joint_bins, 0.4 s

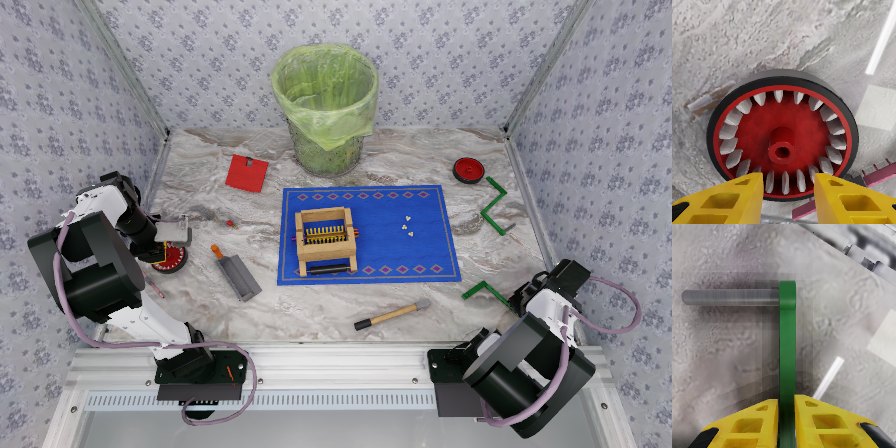R joints -48 60 19 -27 5 9, 122 -465 21, 18 -34 -92, -86 -52 3, 7. L joints 28 100 67 -57 1 106, 270 446 64, -1 0 -100, -98 -21 1, 24. Camera -112 -2 853, 50 0 -87, 0 -100 -1

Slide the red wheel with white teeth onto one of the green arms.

128 128 128 128 128 128 0 128 131 124 136 128 129 67
